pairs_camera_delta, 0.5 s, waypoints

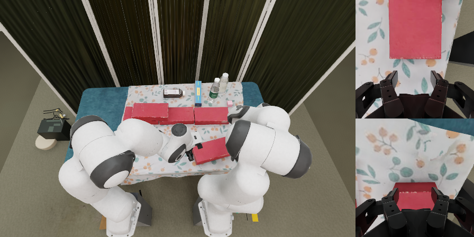R 351 132 1149, -22 55 80, 27 83 -49, 60. L 69 200 1112, 19 46 87, 27 82 -50, 59. Camera 1136, 0 -53 -85

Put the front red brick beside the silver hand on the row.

R: position x=-4 y=+36 z=+58 rotation rx=-0.5 ry=+0.7 rz=-0.9 grip=+1 | L: position x=+8 y=+32 z=+53 rotation rx=-0.5 ry=-0.2 rz=+0.0 grip=-1
